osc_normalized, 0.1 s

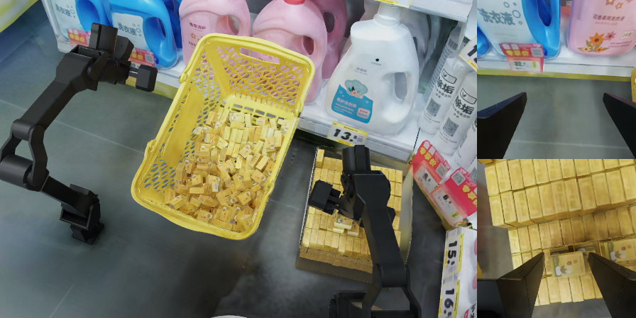R 221 -274 148, 36 6 -93, -2 -100 -8, 49. L 352 357 277, 76 1 -65, 2 -100 0, 86. Camera -406 -253 1064, 58 24 -78, 38 -92 0

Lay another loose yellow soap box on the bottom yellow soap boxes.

[-0.003, 0.014, 0.109, -0.006, -0.031, 0.043, -0.19, 0.000, 0.000, 0.000, 0.000, 0.000, 0.000, -1.00]
